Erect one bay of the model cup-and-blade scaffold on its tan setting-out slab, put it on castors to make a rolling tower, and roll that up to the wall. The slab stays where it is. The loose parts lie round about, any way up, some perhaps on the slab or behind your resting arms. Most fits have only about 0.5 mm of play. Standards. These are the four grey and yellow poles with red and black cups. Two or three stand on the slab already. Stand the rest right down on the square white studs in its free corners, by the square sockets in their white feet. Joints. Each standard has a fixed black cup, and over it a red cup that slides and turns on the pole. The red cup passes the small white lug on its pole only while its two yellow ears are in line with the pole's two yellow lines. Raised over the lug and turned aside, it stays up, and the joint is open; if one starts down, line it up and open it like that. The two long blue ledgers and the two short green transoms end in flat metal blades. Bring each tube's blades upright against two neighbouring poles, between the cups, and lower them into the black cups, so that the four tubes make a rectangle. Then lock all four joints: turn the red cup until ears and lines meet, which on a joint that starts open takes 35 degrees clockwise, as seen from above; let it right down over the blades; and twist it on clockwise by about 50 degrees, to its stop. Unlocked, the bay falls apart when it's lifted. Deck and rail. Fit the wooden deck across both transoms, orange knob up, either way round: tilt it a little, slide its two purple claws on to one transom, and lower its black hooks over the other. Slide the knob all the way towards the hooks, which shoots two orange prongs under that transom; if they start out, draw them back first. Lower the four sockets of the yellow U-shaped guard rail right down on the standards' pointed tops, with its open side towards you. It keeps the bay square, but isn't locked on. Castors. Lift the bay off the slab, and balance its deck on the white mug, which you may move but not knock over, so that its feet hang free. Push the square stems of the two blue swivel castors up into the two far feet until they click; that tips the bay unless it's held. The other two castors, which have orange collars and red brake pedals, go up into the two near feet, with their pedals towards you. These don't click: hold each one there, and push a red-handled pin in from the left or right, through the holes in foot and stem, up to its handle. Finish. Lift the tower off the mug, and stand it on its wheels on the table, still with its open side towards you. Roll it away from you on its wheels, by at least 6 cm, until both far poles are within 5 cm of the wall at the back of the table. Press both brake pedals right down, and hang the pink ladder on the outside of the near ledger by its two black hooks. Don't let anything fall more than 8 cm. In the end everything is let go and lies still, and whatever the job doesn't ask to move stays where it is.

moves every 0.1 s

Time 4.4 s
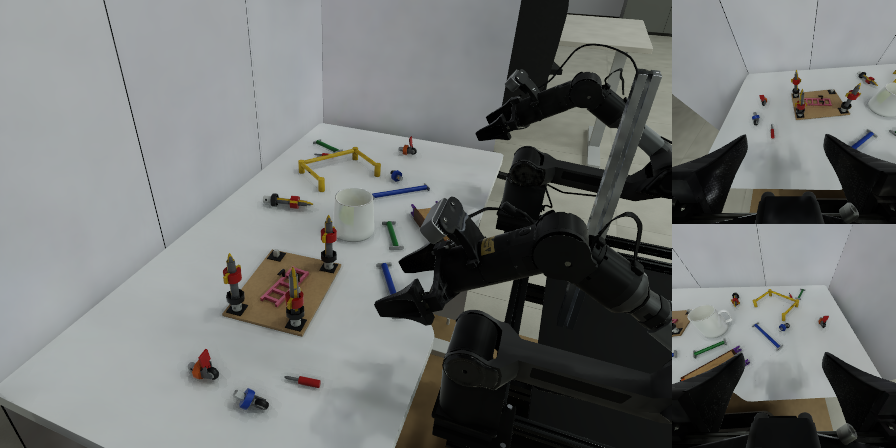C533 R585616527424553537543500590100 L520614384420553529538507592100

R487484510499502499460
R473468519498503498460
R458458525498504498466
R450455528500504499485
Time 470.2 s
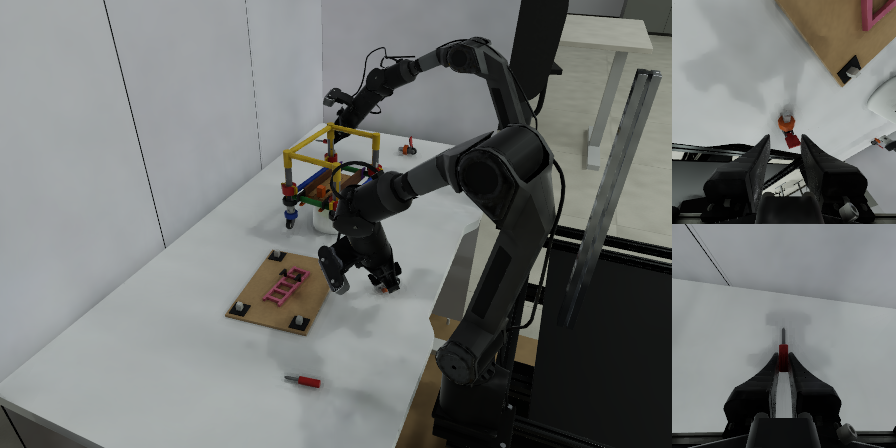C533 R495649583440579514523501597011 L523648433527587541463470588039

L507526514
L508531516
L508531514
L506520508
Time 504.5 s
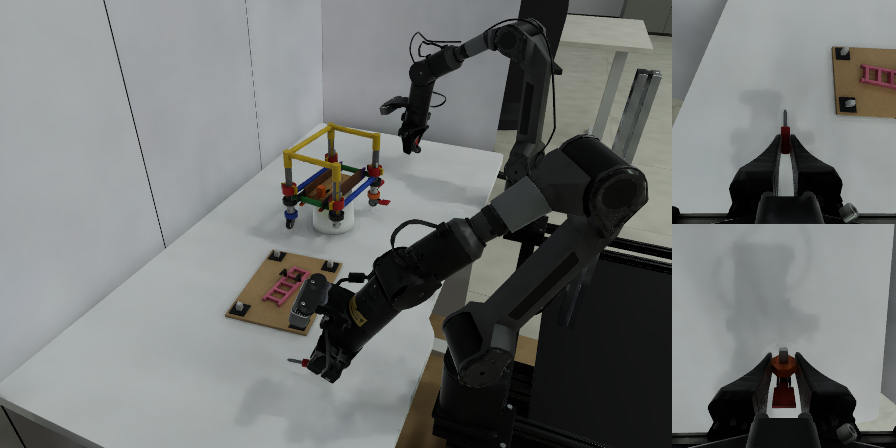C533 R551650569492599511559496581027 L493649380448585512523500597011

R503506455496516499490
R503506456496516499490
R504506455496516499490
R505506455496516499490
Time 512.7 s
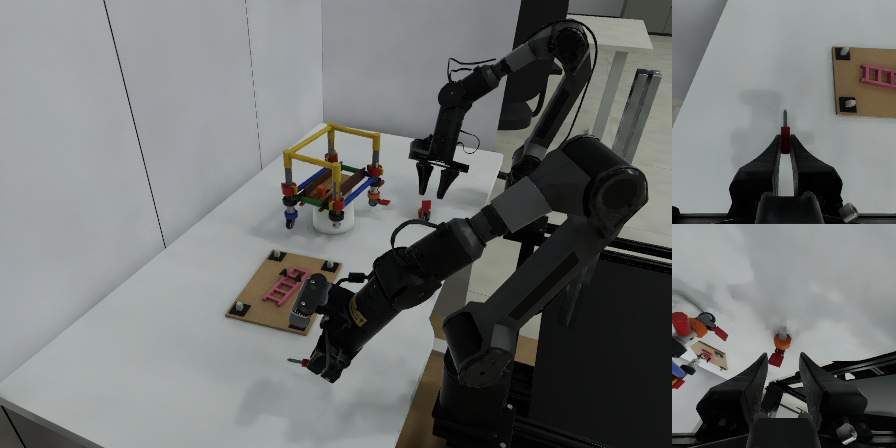C533 R555649504477587456594531512039 L493649380448585512523500597011

R492525485499508500500
R493523487500508499500
R494523489500506499500
R495522490499504499500
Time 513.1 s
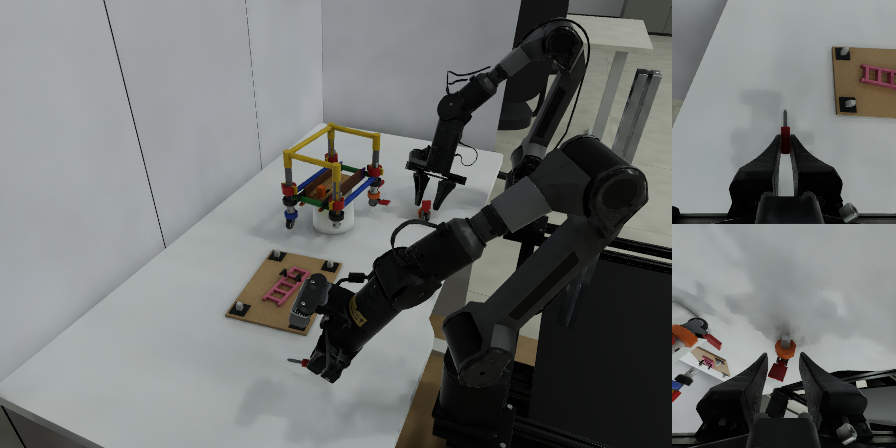C533 R552654501473587458594532507039 L493649380448585512523500597011

R497518493
R499511496
R501506498
R503506498
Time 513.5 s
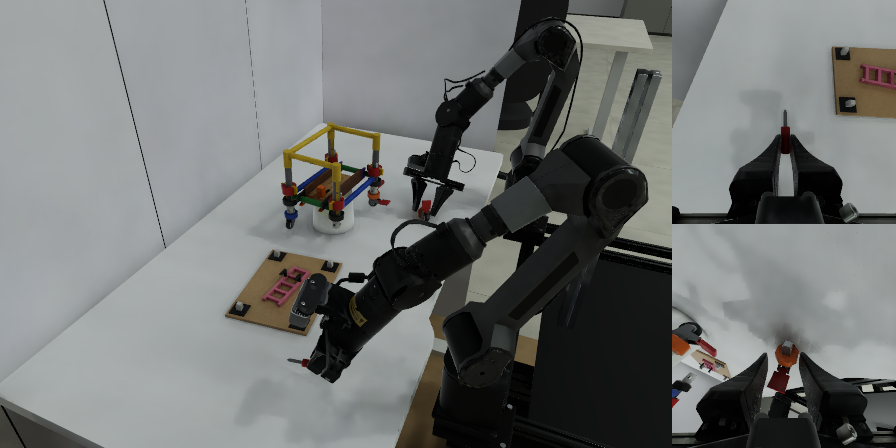C533 R551657500472586458594533505039 L493649380448585512523500597011

R503506498500500498491
R503506499500500498491
R502504499500500498482
R502503499500500499482
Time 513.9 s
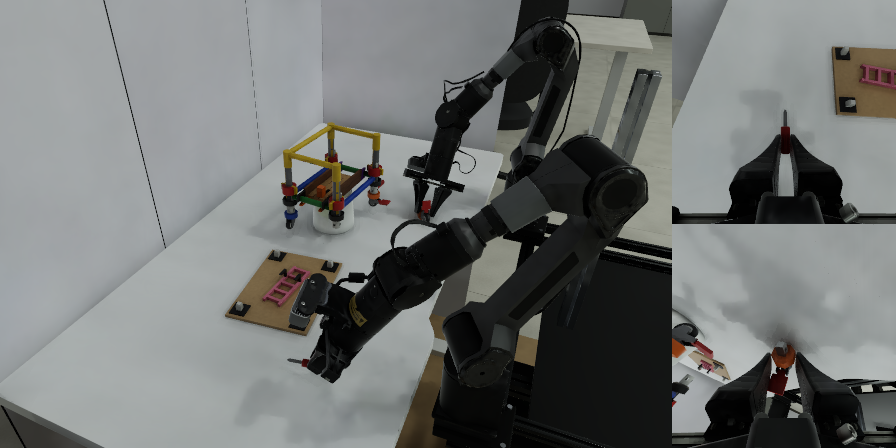C533 R551658500473587458595532505030 L493649380448585512523500597011

R502502499500500499482
R502502500500500499491
R502502500500500499491
R502491501500500499491
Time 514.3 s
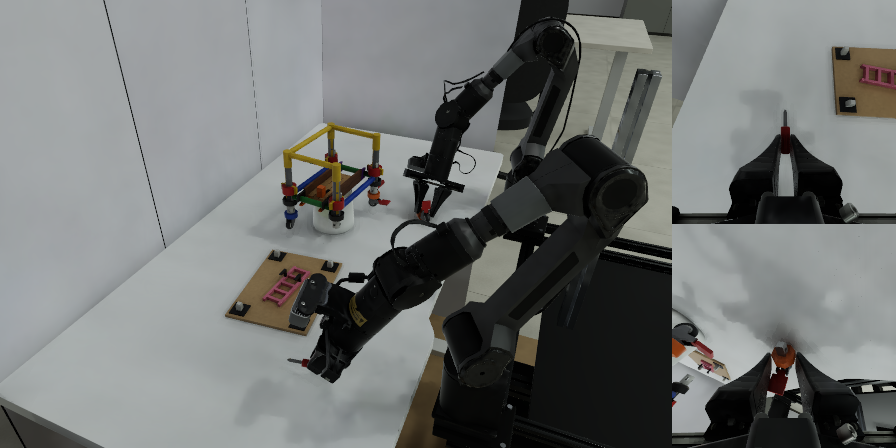C533 R551658499473586458595532505030 L493649380448585512523500597011

R503480503
R503470504
R501462504
R498470504
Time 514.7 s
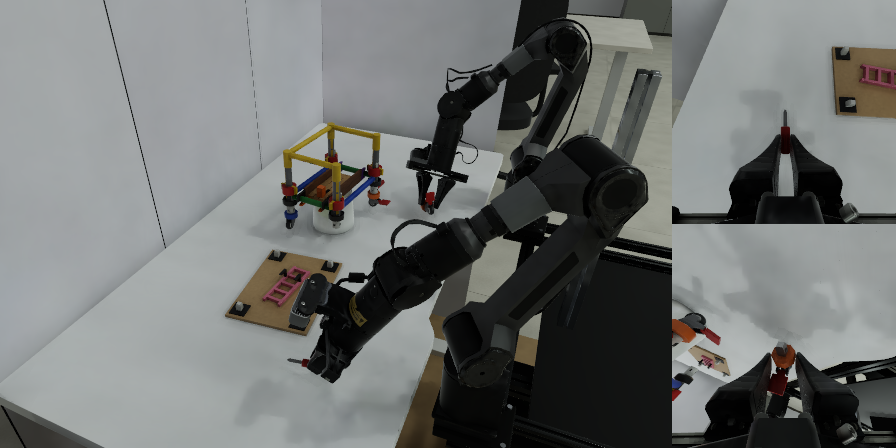C533 R553651500476587457595530506030 L493649380448585512523500597011

R498481504
R497489503
R496491503
R496491503501501503490
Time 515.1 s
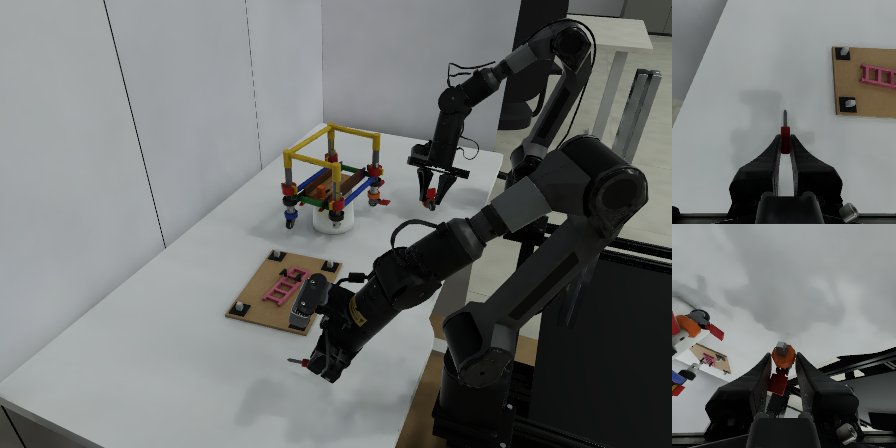C533 R553649500476587457596529506030 L493649380448585512523500597011

R496491503501501503490
R496493503
R498496502
R499498501
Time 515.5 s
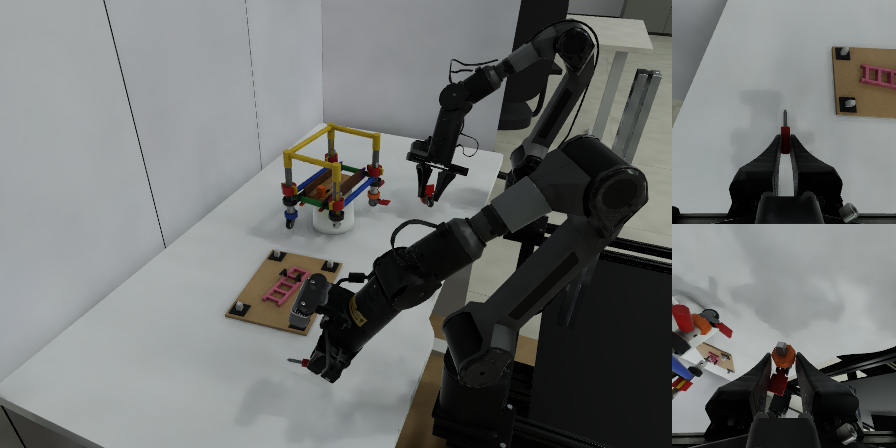C533 R552648500474587458595531505030 L493649380448585512523500597011

hold
hold
hold
R494497494505498503490 L501501515504504498490
R487494488509496507490 L503502530508508495490
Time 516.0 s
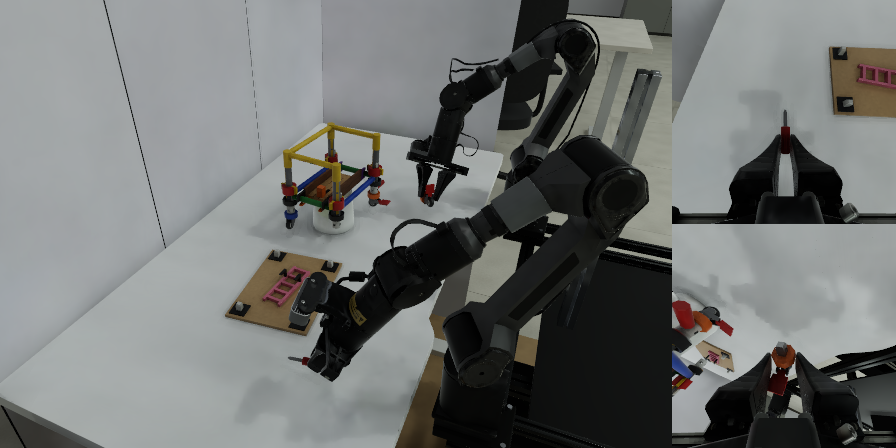C533 R552647499474587459595532507030 L493649382449585515526499597011

R485494486511495509490 L503503537510510494490
R481493486513495511490 L503502542512511493490
R480492485513494511490 L503502544513512493490
R480492486512495511490 L502501541512511493490
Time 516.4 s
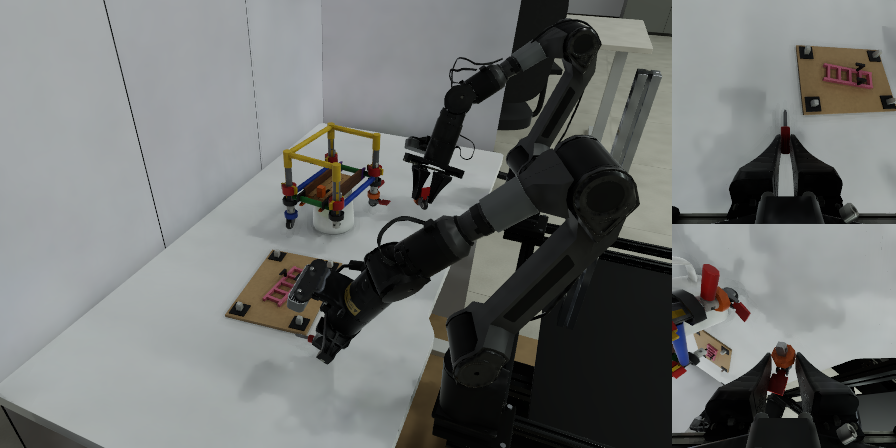C533 R547645494468590469590539519030 L494650395457585530536485592011

R479491484511494512490 L502500543512511493490
R478491480511493513490 L502500545513512493490
R479492480510493512490 L502500542512511494490
R478492475504492512490 L503500543512511494490
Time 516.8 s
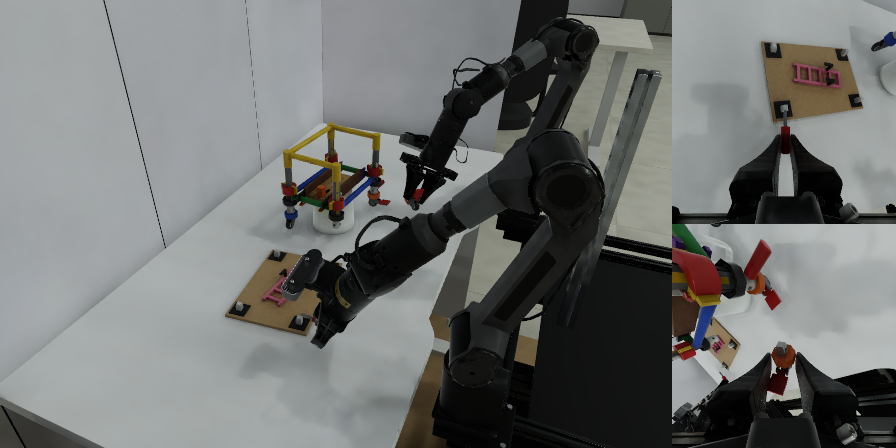C533 R541642489459588477583547531030 L495652407468584544545472585011

R477491469499490513490 L503500546513512493490
R479492468497489512490 L503499543512511493490
R478490466496489514490 L503498544513512493490
R476488465496488515490 L503498546514512493490
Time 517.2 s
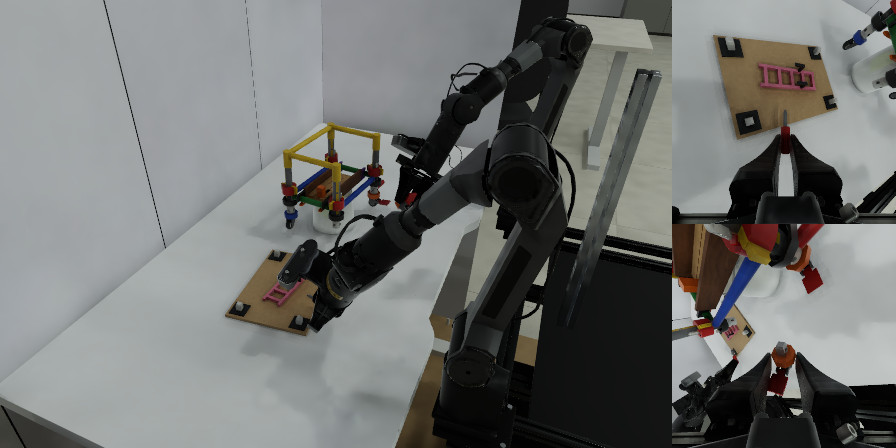C533 R535639479451582470572558538030 L496653420480580557552459575011

R477488467496490514490 L503498543513512494490
R476487468498491516490 L503497545514512494490
R475486469499492517490 L503497547514512494490
R476487472500493517490 L503497544514511494490
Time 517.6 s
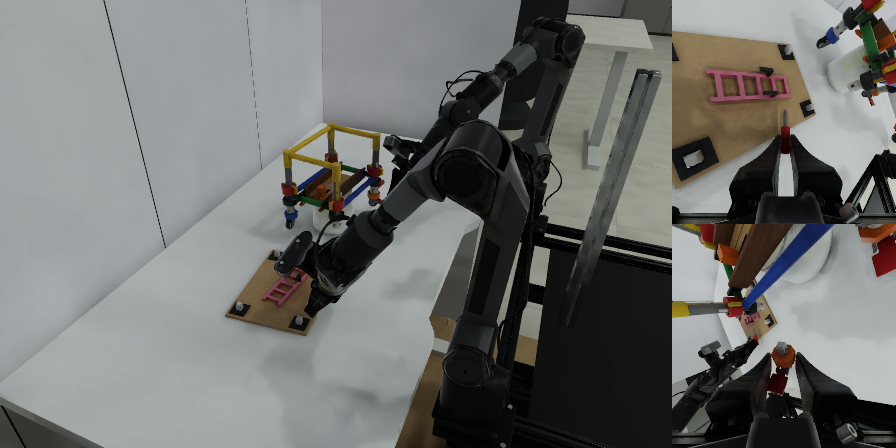C533 R528635470442572462558569543030 L497654433493573568557447563011

R473487473502495519490 L502496529510508496490
R469486473504496522490 L501495516506504498490
R471488478506497521490 L500495509504502499490
R478492486509500516490 L500495507504502499490
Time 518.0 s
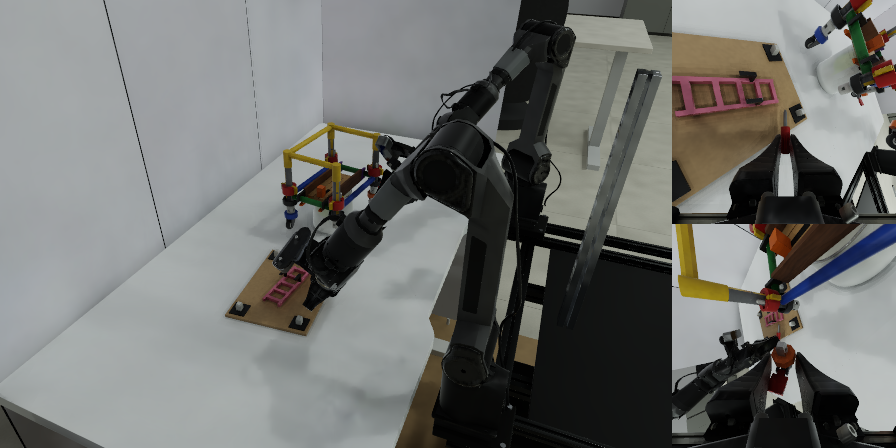C533 R520632462432561460542578547030 L498654437497570571558443558011

R479496491512504515490 L499496506503501499490
R481502496518506514490 L499496506503501500490
R482507501522507513490 L499496504
R488511507525507509490 L500498503
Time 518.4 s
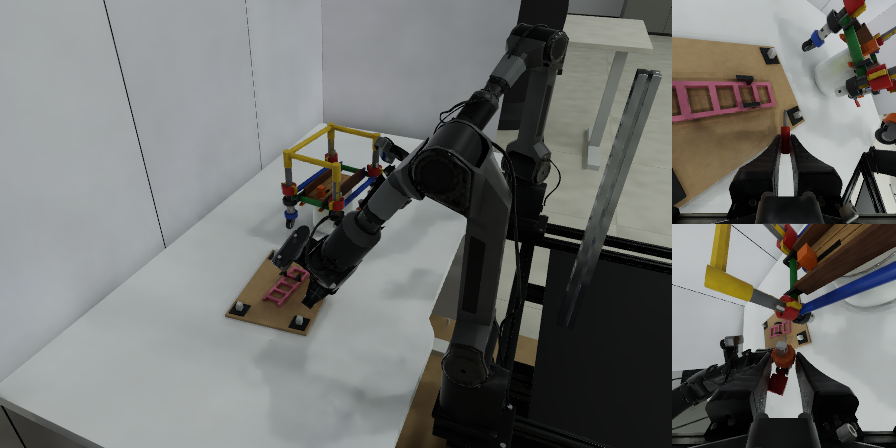C533 R514632460421555474532574558030 L498653439498569573558442557011

R493514511526508506490 L500499502
R499518513527508502490
R503520515527507499490
R507522514527506498490
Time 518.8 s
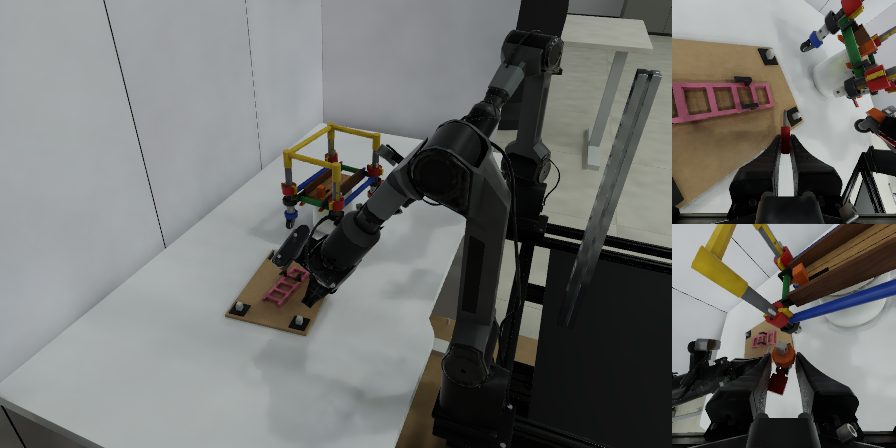C533 R513636463418557492535560572030 L498653439498568573559442556011

R508522512527505497490
R500522502526501502490
R492521493526498507490
R484520485524495511490
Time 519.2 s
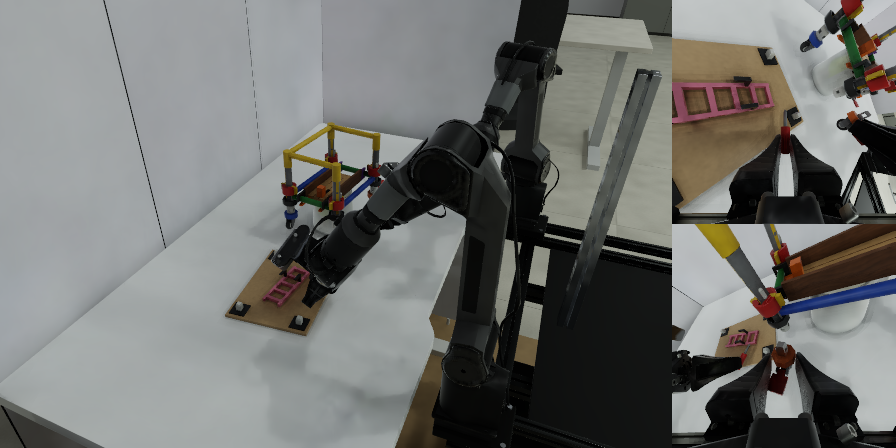C533 R513644464418557509537539585030 L498653439498568573559442556011

R480517480523492514490
R477515482520492515490
R476515485519492515490
R482514498513495511490
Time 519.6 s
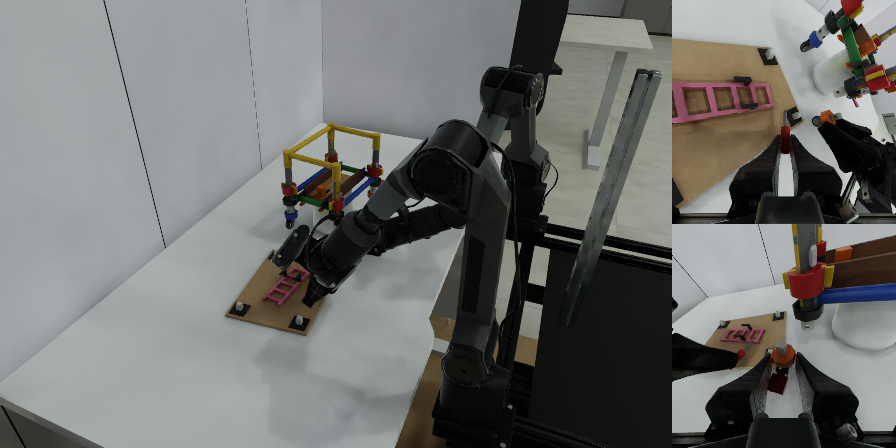C533 R505651458410541512522521595030 L498653439498568573559442556011

R488513510508497508490
R493507512504499505490
R497504510503501503490
R498502513503501502490
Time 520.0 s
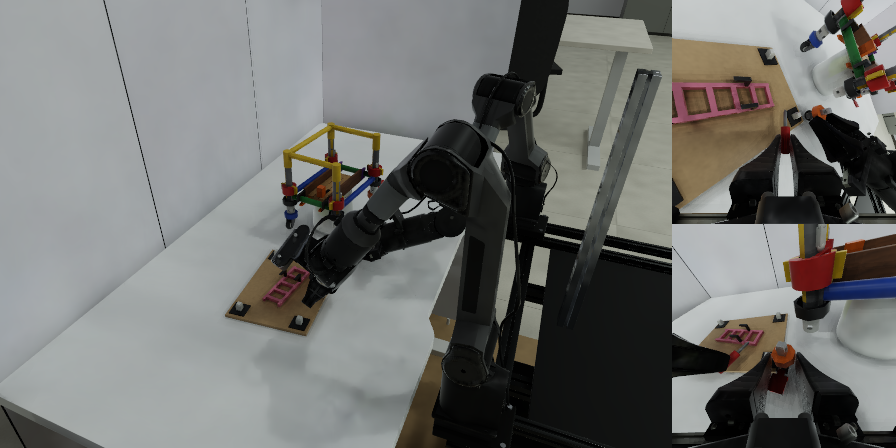C533 R503653459408537511519519596030 L498653439498568573559442556011

R498501517504501501490
R497501520504501501490
R498500515503500502490
R499498512
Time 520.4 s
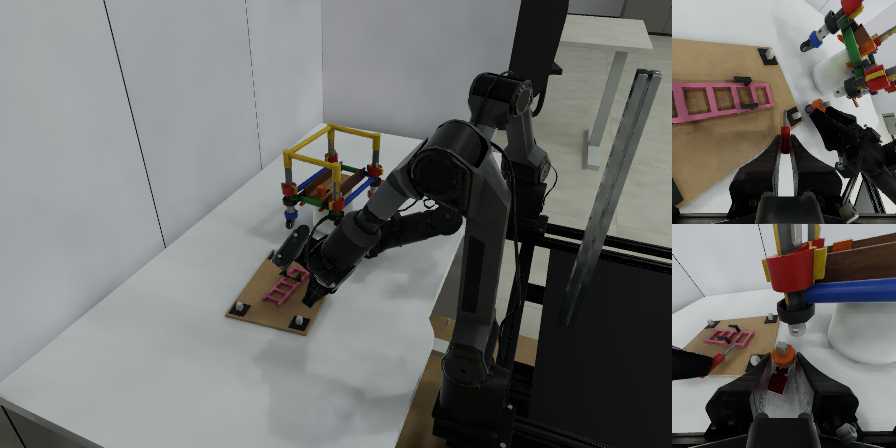C533 R502655464408537512520517597030 L498653439498568573559442556011

R499497511
R499497512
R498497512
R499497512
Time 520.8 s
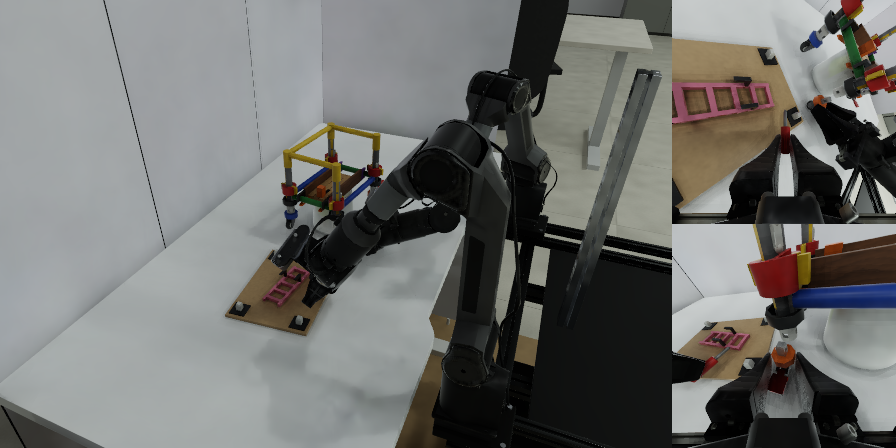C533 R501655467408537512519517597030 L498653439498568573559442556011

R499497511
R500498508
R501498505
R501498503
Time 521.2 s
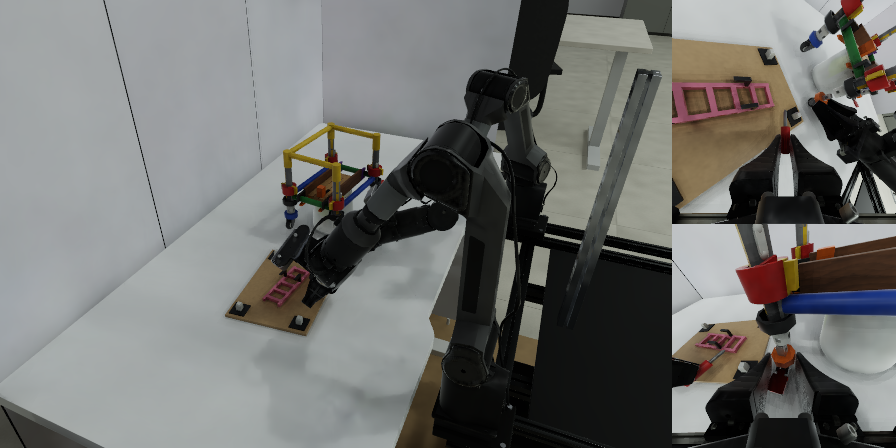C533 R500654468408537512519517597030 L498653439498568573559442556011

R502498503
R502498503
R501498503
R501498502
R500498502
